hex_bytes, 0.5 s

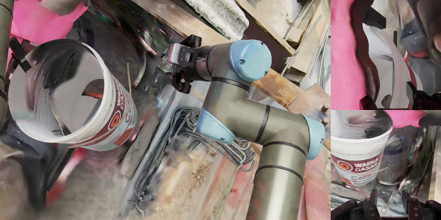R 21 832 456, -44 80 42, 22 -36 91, 44. L -418 953 518, 39 78 -50, -69 60 40, 59. Camera 1242, 0 93 37, 100 0 0

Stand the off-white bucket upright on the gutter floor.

8008008008008008008038DD6EC52580080080057A
